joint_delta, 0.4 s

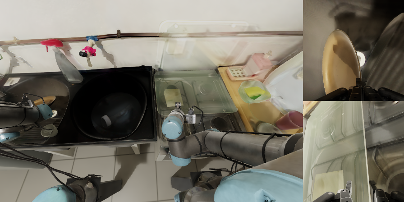R joints 104 -82 151 -191 -118 -77, 393 -204 67, 56 -34 -76, -80 1 -60, 35. L joints 119 -61 123 -177 -89 -89, 455 717 -12, 36 21 -91, -80 -43 -42, 3. Camera 77 -2 745, 50 -5 -86, -5 -100 3

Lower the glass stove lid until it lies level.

R502506502490498503499 L500582493425500500497
